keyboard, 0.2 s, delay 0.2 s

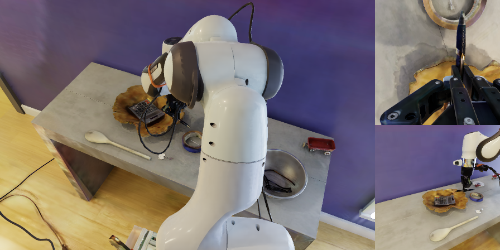R -50 903 774, -2 100 -6, -68 -6 -73, 11. Camera 988, 0 78 63, 100 1 0

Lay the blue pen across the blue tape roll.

> d17 f16 s13 i1 e6 x11
